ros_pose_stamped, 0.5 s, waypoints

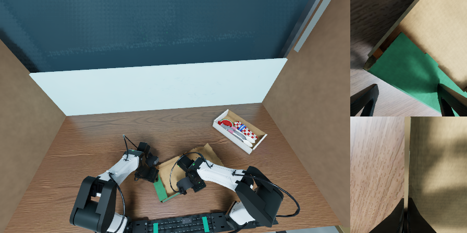R 175 -96 29, 1 -1 -100, 93 36 0, 2. L 222 135 47, -10 -24 -97, -40 -88 26, 66. Camera -45 9 872, 65 -4 -76, -8 -100 -2
right_pose: {position: {x: 0.1750, y: -0.0958, z: 0.0288}, orientation: {x: 0.565, y: 0.825, z: -0.004, w: 0.007}}
right_gripper: {position: 0.0023}
left_pose: {position: {x: 0.2223, y: 0.1349, z: 0.0465}, orientation: {x: 0.969, y: -0.209, z: -0.022, w: 0.128}}
left_gripper: {position: 0.0665}

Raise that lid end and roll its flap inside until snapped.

right_pose: {position: {x: 0.1836, y: -0.0888, z: 0.0338}, orientation: {x: 0.572, y: 0.820, z: 0.014, w: 0.019}}
right_gripper: {position: 0.0000}
left_pose: {position: {x: 0.2074, y: 0.1348, z: 0.0396}, orientation: {x: 0.986, y: -0.023, z: -0.018, w: 0.161}}
left_gripper: {position: 0.0417}
